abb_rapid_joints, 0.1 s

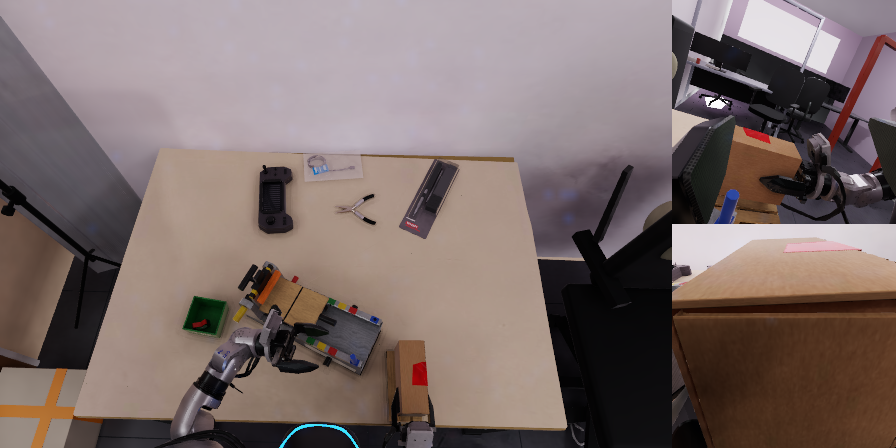R joints 36 -17 8 -27 12 -23 -4, 205 -179 85, 100 3 1, 3 -100 1, 56. L joints -47 51 -27 3 -82 21 -64, 259 26 234, -9 -95 29, -92 19 35, 77. Camera 67 -24 1099, 48 3 -88, 5 -100 -1
T_ROB_R: MoveAbsJ [35.8,-16.8,7.9,-26.5,11.8,-23.3,-4.2], vmax, fine, tool0;
T_ROB_R: g_MoveTo 56.4;
T_ROB_L: MoveAbsJ [-46.7,50.5,-26.9,3.4,-81.9,20.6,-64.5], vmax, fine, tool0;
T_ROB_L: g_MoveTo 76.8;

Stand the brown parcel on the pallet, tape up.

T_ROB_R: MoveAbsJ [36.6,-16.4,9.2,-26.8,11.1,-23.3,-4.4], vmax, fine, tool0;
T_ROB_R: g_MoveTo 49.3;
T_ROB_L: g_MoveTo 77.4;
